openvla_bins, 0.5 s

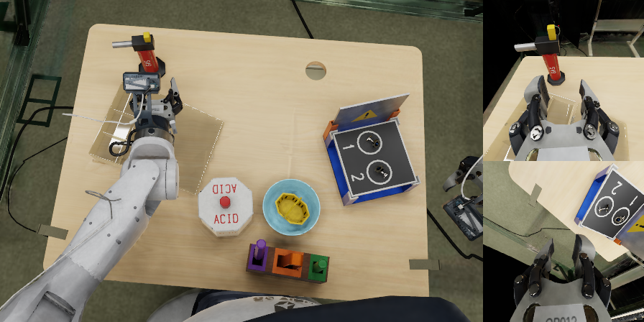R 396 57 880, -23 33 91, -59 -79 14, 36. L -177 -170 1033, -3 -85 53, 100 -2 4, 60. Camera 1030, 0 -29 -96

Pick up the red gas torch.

128 128 128 128 128 128 74 114 116 136 136 129 120 121
